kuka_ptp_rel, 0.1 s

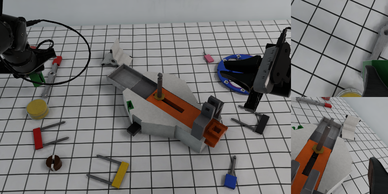R joints 0 100 -50 -72 -53 17, 412 -121 183, 55 79 -28, 81 -42 40, 15. L joints 0 116 -92 16 45 -33, 506 352 105, 46 21 -86, 41 -91 0, 22. Camera 17 48 581, 64 1 -77, -1 -100 -2

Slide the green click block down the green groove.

R: GRIP(14.8)
L: PTP_REL {A1 -1.66, A2 -2.02, A3 2.58, A4 1.00, A5 -0.21, A6 -2.24}
L: GRIP(0.0)
